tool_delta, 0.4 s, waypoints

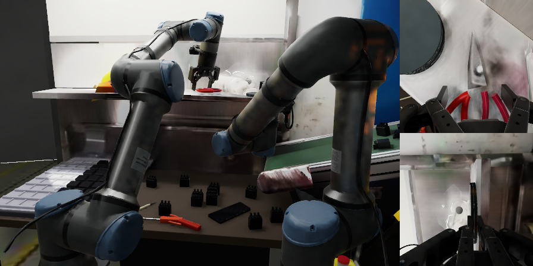R 244 147 1230, 15 0 99, 0 100 0, 10. L 7 135 1391, -17 95 26, 84 0 55, 78. Camera 572, 0 23 97, 100 0 0

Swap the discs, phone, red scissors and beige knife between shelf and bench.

R498478495500500500490 L495482455500500500460
